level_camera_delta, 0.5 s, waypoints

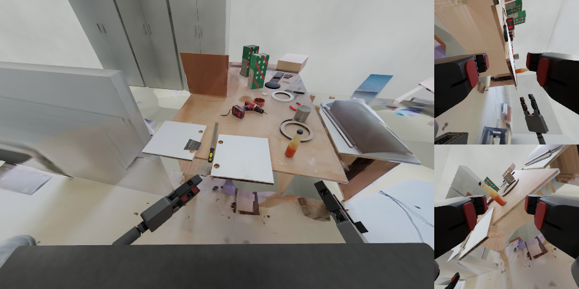R 500 647 329, 8 17 98, 69 70 -18, 106. L -116 719 412, 69 9 72, 22 -97 -9, 106. Base. Head 0 46. Camera 737, -1 71 71, 100 1 0

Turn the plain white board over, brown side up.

R500500500500500500500 L541512515484500480500 B500500500 E500499
